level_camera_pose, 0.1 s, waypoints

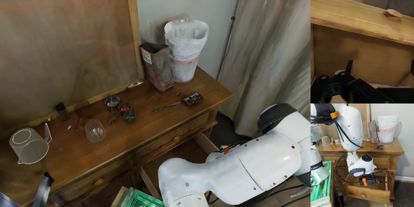R 298 1086 499, -24 95 17, -68 -4 -73, 87. Camera 860, -1 73 69, 100 1 0
R575771375476595517432496427087

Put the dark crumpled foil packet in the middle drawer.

R571755388480598507442494419088
